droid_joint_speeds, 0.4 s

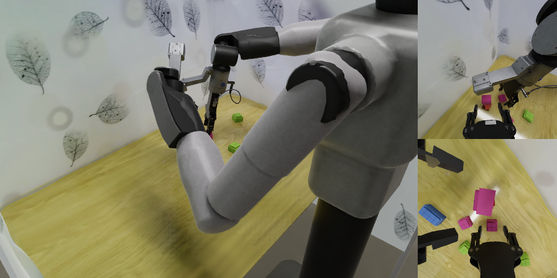R joints 72 22 -88 -64 57 67 20, 523 -69 46, 11 14 -98, 78 -63 0, 58. L joints -25 15 23 -96 2 58 -42, 535 30 143, 50 -57 -65, -74 -67 1, 57. Camera -182 620 632, 60 -59 -54, -70 -71 0

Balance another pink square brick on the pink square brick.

[-0.03, -0.02, -0.01, 0.04, -0.01, -0.03, -0.01, 0.18, -0.01, 0.01, 0.00, -0.01, 0.00, 0.00, -0.01, 0.17]
